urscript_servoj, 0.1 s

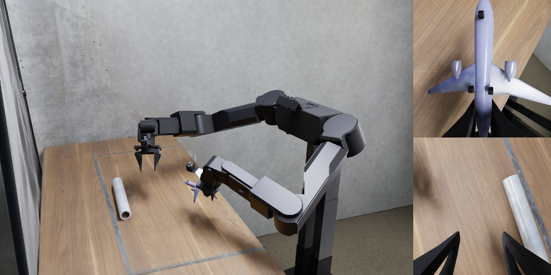R joints -64 43 49 -62 -78 51 79, 664 -284 159, 21 45 -87, 88 -47 -3, 52. L joints 60 -16 -69 96 81 11 -77, 505 -72 109, -12 -51 -85, -84 -41 36, 15. Torso joints 60. Base. Camera 1171 1183 852, -44 -83 -34, -88 47 0
servoj([-1.1217, 0.7586, 0.8492, -1.0791, -1.3645, 0.8979, 1.3715]) # right
rq_move(122) # right
servoj([1.0511, -0.2837, -1.1962, 1.6751, 1.4174, 0.1978, -1.3382]) # left
rq_move(216) # left
set_torso([0.060])
set_base([0.000, 0.000, 0.0000])

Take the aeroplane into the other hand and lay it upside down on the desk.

servoj([-1.1628, 0.7191, 0.8732, -0.9891, -1.2229, 1.0022, 1.3479]) # right
rq_move(110) # right
servoj([1.0983, -0.2837, -1.2622, 1.6410, 1.3911, 0.1843, -1.3769]) # left
rq_move(255) # left
set_base([0.000, 0.000, -0.0009])
